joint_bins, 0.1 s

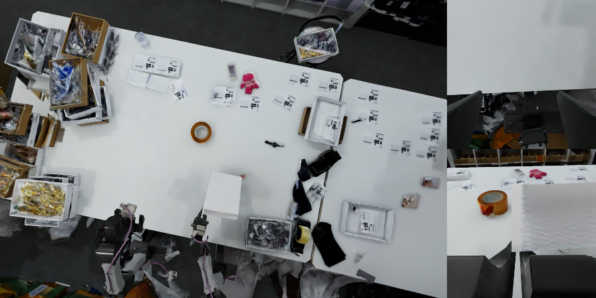R joints 37 85 38 55 36 -4, 395 -54 235, 99 2 11, 2 -100 -1, 4. L joints 11 86 111 -87 6 10, 280 272 307, 48 -2 -88, -2 -100 1, 87. Camera 658 -103 1503, 5 2 -100, 23 -97 0

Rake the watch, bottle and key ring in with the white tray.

118 129 131 124 118 129 0 128 128 128 128 128 128 255
